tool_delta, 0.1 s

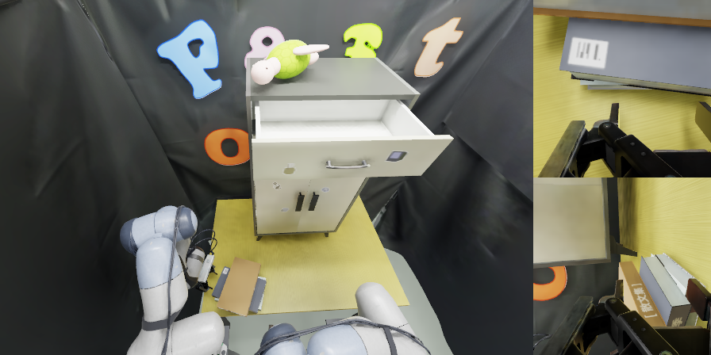R 32 1176 122, 5 21 98, 0 98 -21, 64. L -291 1252 350, 48 87 -10, -17 -2 -99, 74. Camera 1309, 1 73 68, 100 -1 0

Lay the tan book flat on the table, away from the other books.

R500500500 L491495538500502503499
